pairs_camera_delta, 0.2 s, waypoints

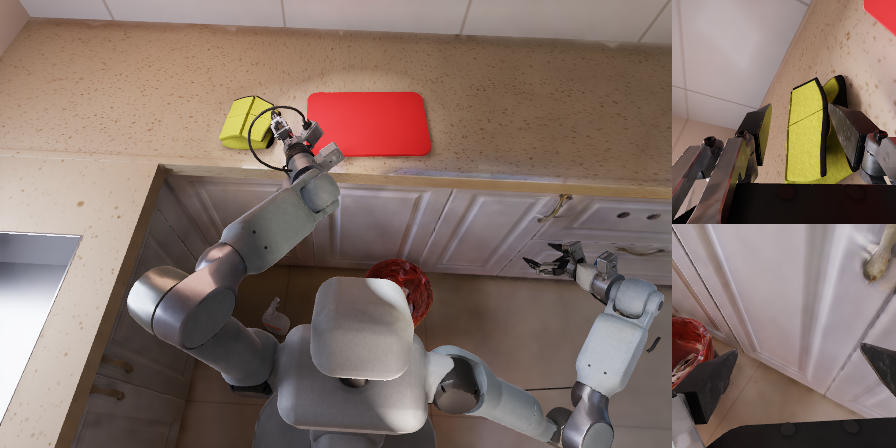R 618 83 1188, -38 -33 86, 88 -40 24, 101. L -145 -266 978, -36 -69 62, 43 47 77, 48. Camera 1602, 0 -50 -87

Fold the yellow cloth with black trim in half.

L: position x=-6 y=+0 z=-60 rotation rx=-1.6 ry=+13.6 rz=-2.5 grip=+1
